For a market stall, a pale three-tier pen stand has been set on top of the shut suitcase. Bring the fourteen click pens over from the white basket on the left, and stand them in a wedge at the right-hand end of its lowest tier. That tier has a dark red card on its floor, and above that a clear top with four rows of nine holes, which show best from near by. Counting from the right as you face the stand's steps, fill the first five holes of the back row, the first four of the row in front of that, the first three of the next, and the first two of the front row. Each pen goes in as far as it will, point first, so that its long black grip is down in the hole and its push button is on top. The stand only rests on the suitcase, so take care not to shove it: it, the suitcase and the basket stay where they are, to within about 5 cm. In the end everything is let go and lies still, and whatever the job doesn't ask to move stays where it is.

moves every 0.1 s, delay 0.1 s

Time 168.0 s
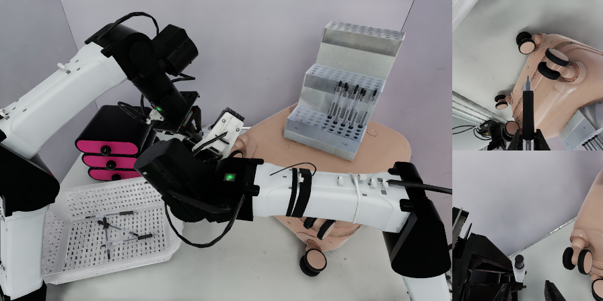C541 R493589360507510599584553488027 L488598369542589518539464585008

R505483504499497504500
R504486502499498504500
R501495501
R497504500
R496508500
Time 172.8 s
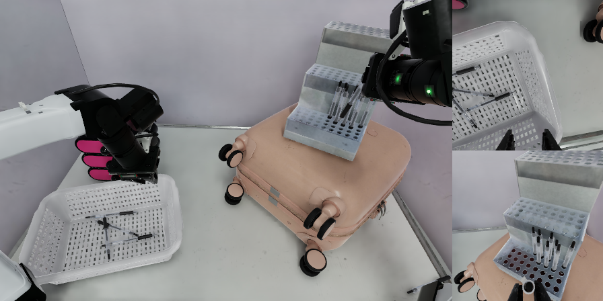C541 R572557364498542591600508498009 L457626360516596523598488483022

R521520514490479490492 L457527508518561532500
R510520522492482494492 L460524508515557530500
R503518528494484497492 L463522509512553529500
R493512530497486500492 L467517510510547526500
R487506533500488502492 L470515510508542524500
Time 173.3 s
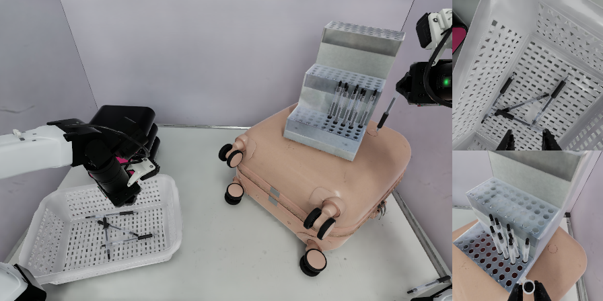C541 R589562367494553585600497508009 L442640358502596528564520426022

R483505532501490503492 L474511509507536520500
R484504530501492503492 L477508508506531518500
R486502524501494503492 L482504508506524514500
R488499519502496503492 L486502508505519512500
R488498516502497504492 L489498508505513508500
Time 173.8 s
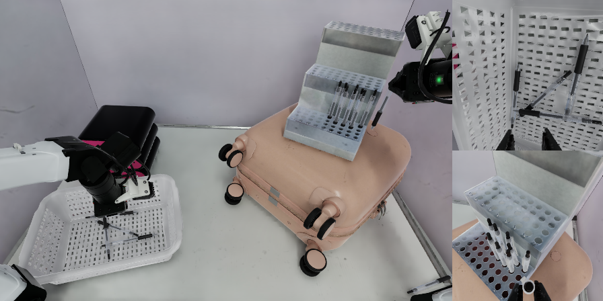C541 R589565373489554583599497515009 L434648358494595531524532408022

R489498514502497504492 L491496508504508506500
R489498514501497504492 L493495507504505504500
R490499513501498503492 L494494506504503503500
R491500512501498503492 L494494505504501503500
R494498508 L493494504503500503500
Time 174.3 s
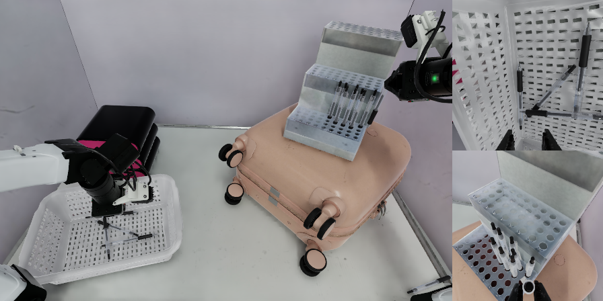C541 R587565376487554583598498517009 L434648359493594533516534407022

R496495503502499502492 L494495504503500502500
R498496500 L496497503
R500498499 L498498501
hold
hold
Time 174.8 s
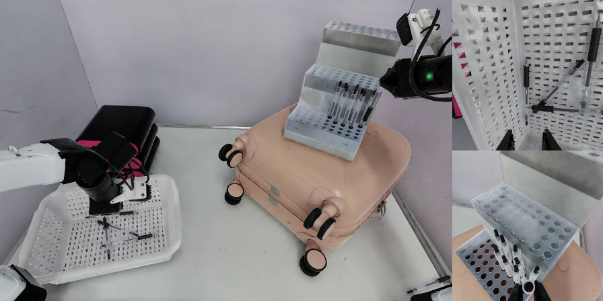C541 R586565377485552584598499518009 L432647360491593536515537408022

hold
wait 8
R499499498 L499501499500495498508
R499499497 L498502498501491496508
R498502496 L496503494503479490506
R499505496501501500492 L494504492505468485500
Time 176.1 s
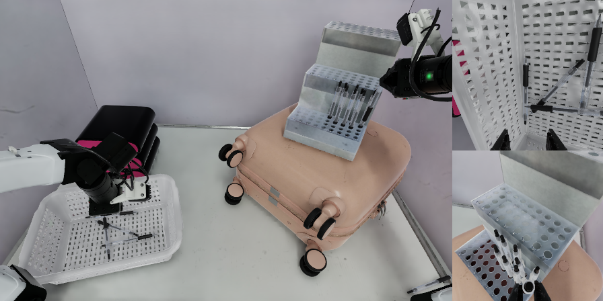C541 R586565377485552584598499518009 L432647359491593535518537409030

R498511496 L492505490507455479500
R499518498 L492505490508447474500
R500521501 L492506489508442471500
R500522505 L492506489508439470500
R500522506 L493506489508438468500
